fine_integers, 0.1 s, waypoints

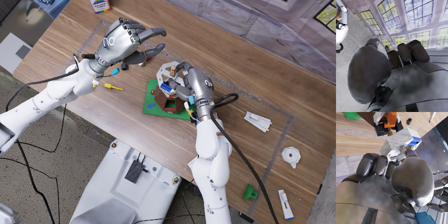R 577 -14 274, 4 76 -65, -100 5 -2, 23, tips -35 -150 236, -34 -183 238, -13 -152 139, 9 -147 136, 26 -157 126. L 598 34 427, 74 -62 -26, 38 7 92, 24, tips -35 142 237, -34 174 237, -12 143 142, 9 141 144, 23 151 131. Camera 318 -134 956, 20 11 -97, 48 -88 0
57722,-1369,27354,-16652,17289,7517,2340,-3533,-14998,23597,-3434,-18292,23800,-1346,-15179,13914,874,-14719,13611,2632,-15699,12574,59774,3433,42699,15411,10267,4029,2370,-3462,14231,23674,-3438,17406,23652,-1184,14348,14230,923,14143,14383,2331,15098,13136

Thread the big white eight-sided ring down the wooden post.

57524,-1426,26505,-16684,17335,7758,0,-3534,-14991,23599,-3424,-18265,23793,-1347,-15182,13912,874,-14719,13611,2632,-15699,12574,59804,3465,42745,15399,10275,4013,2265,-3491,14181,23697,-3420,17349,23631,-1186,14351,14226,923,14143,14383,2331,15098,13136
